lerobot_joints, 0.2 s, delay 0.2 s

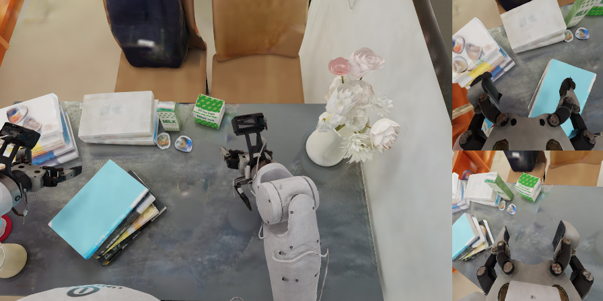R joints -86 -77 91 -122 -60 -3 67, 450 -191 172, 70 35 -62, 28 -94 -22, 93. L joints 95 -51 -89 -130 54 9 -63, 405 269 186, 68 -15 -72, -27 -96 -4, 120. Camera 161 -176 871, 37 2 -93, 1 -100 -2
{"right_j1.pos": -86.5, "right_j2.pos": -76.5, "right_j3.pos": 91.3, "right_j4.pos": -121.5, "right_j5.pos": -60.5, "right_j6.pos": -3.3, "right_j7.pos": 67.5, "right_grip.pos": 78, "left_j1.pos": 95.3, "left_j2.pos": -50.8, "left_j3.pos": -88.8, "left_j4.pos": -130.3, "left_j5.pos": 54.5, "left_j6.pos": 8.9, "left_j7.pos": -63.2, "left_grip.pos": 100}

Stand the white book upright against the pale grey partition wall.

{"right_j1.pos": -78.7, "right_j2.pos": -80.7, "right_j3.pos": 89.4, "right_j4.pos": -105.0, "right_j5.pos": -38.6, "right_j6.pos": -8.4, "right_j7.pos": 72.6, "right_grip.pos": 55, "left_j1.pos": 110.9, "left_j2.pos": -40.1, "left_j3.pos": -105.2, "left_j4.pos": -133.2, "left_j5.pos": 41.5, "left_j6.pos": -7.1, "left_j7.pos": -71.8, "left_grip.pos": 94}
